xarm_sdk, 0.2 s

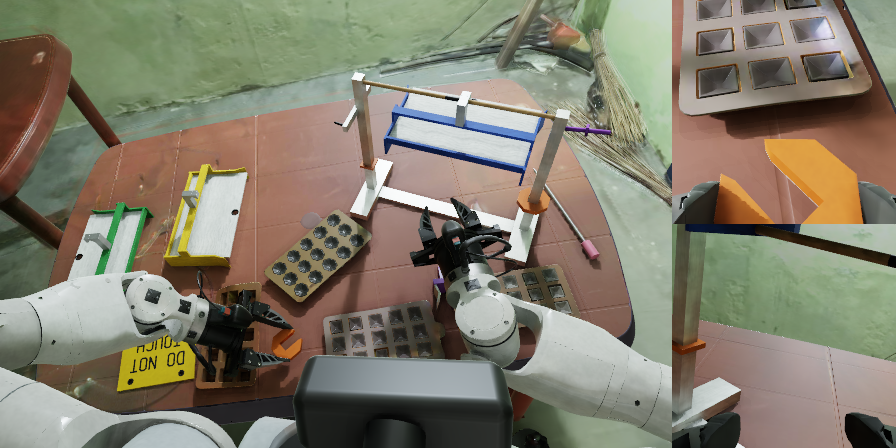R 480 -54 157, 96 23 -18, 27 -95 19, 45. L 270 226 46, 1 -74 -67, -100 -2 0, 54. Camera -4 -11 851, 54 17 -82, 9 -99 -14
right.set_servo_cartesian([480.0, -54.1, 157.4, 134.3, -74.8, 60.4])
right.set_gripper_position(462)
left.set_servo_cartesian([270.3, 226.3, 45.7, -180.0, -48.0, -89.1])
left.set_gripper_position(557)

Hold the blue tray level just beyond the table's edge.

right.set_servo_cartesian([494.9, -24.8, 203.6, 115.3, -79.9, 73.0])
right.set_gripper_position(471)
left.set_servo_cartesian([270.3, 226.5, 45.8, -179.8, -48.0, -89.2])
left.set_gripper_position(137)
